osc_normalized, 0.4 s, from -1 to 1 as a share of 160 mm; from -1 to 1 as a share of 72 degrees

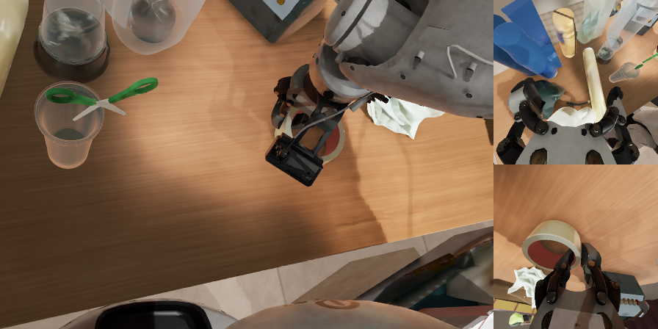R 400 -103 30, -1 0 -100, 53 85 0, 13. L 355 438 274, 75 -32 -59, -39 -92 0, 120. Camera 128 212 690, 27 -33 -90, -8 -94 32

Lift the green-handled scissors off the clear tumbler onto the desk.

[-0.006, 0.048, 0.294, 0.026, -0.030, 0.016, 0.53, 0.000, 0.000, 0.000, 0.000, 0.000, 0.000, -1.00]
